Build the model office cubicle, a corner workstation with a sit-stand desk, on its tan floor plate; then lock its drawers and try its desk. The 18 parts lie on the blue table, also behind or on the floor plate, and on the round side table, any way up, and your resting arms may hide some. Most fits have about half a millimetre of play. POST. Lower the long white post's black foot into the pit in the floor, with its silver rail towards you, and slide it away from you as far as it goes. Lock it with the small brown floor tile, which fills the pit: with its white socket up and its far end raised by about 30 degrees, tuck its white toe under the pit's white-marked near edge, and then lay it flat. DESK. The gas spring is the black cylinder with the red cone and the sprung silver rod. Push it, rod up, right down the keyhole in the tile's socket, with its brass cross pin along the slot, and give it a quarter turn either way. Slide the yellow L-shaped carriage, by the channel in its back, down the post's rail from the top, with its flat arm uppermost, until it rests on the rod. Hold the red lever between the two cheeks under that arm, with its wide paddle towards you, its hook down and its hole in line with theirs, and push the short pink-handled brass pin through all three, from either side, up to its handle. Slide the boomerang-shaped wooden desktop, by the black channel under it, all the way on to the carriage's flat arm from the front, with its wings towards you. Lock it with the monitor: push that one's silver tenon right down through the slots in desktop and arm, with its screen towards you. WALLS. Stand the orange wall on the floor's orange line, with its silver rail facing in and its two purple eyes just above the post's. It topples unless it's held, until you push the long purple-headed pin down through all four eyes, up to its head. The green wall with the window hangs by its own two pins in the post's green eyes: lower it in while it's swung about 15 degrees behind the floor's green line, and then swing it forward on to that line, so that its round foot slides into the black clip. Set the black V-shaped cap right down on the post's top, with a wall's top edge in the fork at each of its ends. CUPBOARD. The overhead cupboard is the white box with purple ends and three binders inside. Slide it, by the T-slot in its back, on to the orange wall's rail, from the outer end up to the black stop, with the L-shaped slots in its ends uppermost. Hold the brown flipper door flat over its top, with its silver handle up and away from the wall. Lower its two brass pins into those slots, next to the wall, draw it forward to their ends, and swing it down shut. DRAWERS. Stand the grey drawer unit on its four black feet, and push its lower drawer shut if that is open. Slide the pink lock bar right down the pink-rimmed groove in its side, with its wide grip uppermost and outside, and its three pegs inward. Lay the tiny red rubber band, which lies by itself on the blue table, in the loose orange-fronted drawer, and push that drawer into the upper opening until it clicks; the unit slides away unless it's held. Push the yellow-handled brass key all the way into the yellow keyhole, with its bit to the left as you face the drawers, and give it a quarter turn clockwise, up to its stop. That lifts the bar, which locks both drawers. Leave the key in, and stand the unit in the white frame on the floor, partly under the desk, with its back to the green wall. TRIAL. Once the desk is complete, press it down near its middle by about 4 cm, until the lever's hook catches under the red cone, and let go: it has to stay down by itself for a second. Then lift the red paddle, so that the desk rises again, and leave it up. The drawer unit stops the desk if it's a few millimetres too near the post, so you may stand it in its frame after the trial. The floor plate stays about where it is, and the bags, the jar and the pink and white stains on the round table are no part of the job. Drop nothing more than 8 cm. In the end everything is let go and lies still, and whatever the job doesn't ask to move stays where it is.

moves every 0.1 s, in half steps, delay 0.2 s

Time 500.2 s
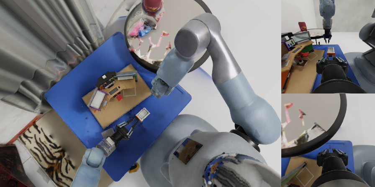C581 R540818312518597519575499434022e545660322 L496800263563550560569500428021e438697156

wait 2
R503520503503490501500
R506534504503482501500
R512536501499482498500
R506520504500490500500
R504516505
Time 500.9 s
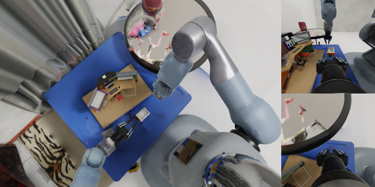C581 R540822313516596521580500440022e543663321 L496800263563550560569500428021e438697156

R503518503
R504518505
R503514505
R503512505
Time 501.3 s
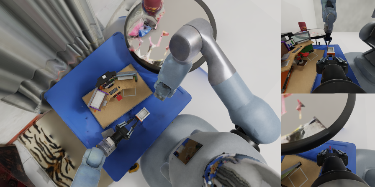C581 R541826313515596522582500442022e542667321 L496800263563550560569500428021e438697156

R502508504
R502508504e509512509
R500510504e509514509
R501512502
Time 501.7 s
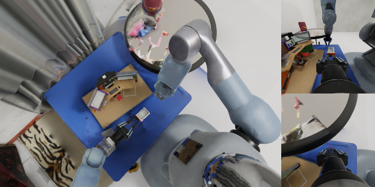C581 R541828314515596522582500443022e542669321 L496800263563550560569500428021e438697156

R501508502500500500494
R501508502500500500494
R500504500500500500489
R496500502501500502490
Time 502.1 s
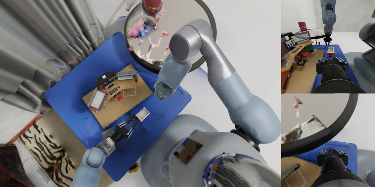C581 R542829314516596522582500442020e543670322 L496800263563550560569500428021e438697156

R497500503501500502492
R498500501500500500494
R500500500500500500495
R500500500500500500495
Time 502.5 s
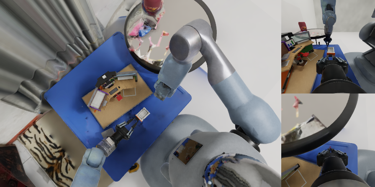C581 R542829314515596522582500442007e543670322 L496800263563550560569500428021e438697156

R500498500500500500495
R500498500500500500504
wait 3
R500476500
R500452500
R506436493500506500500
R515432484500514500500
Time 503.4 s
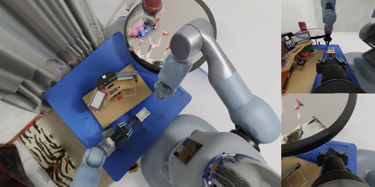C581 R542826314515596522582500442007e544667322 L496800263563550560569500428021e438697156

R519442469500526500500
R520452458500534500500
R513456448498536501500e502462486
R505454445498536501500e487454473
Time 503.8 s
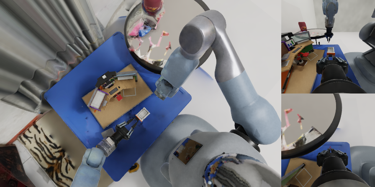C581 R545814310519596520572500431007e549657323 L496800263563550560569500428021e438697156

R496452449500534500500
R493454446500536500500
R483456444501536502500e491464476
R477456445501534502500e486462469
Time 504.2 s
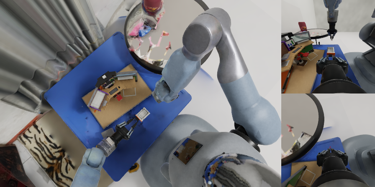C581 R546804299524596513550500413007e549650320 L496800263563550560569500428021e438697156

R469456446501534502500
R466458445501534502500
R461460448501534502500
R457464449501534502500e498488492
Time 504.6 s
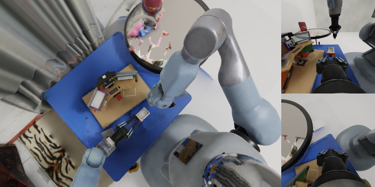C581 R542795287527596506524500403007e548643316 L496800263563550560569500428021e438697156

R468478473501520502500e509506511
R467482471500522500500
R462476460500532500500
R442474460502534504500e501508506
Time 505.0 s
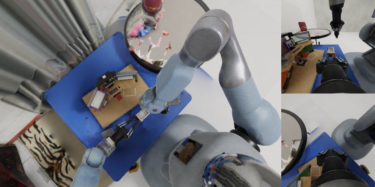C581 R535789279526596502506500400007e548640314 L496800263563550560569500428021e438697156

R443476467503536501500e508524523
R444484464498538501500
R442488469499538503500
R443496482501538502500e502536523
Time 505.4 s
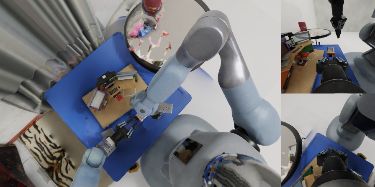C581 R528784271527596496481501402007e547641314 L496800263563550560569500428021e438697156

R441498487503536501500e509554538
R445506490498538501500
R446512496499538503500
R450520512501538502500e509552529
